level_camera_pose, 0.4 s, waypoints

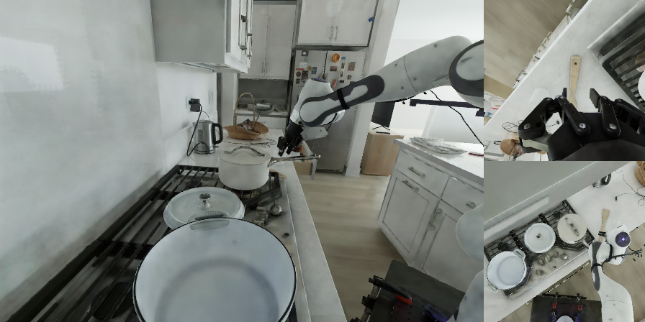R 208 306 939, -21 93 30, -81 0 -59, 48. Camera 426, 1 35 94, 100 -3 0
R552576485479593530419500441048

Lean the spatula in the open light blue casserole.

R552580486480594529417500444048
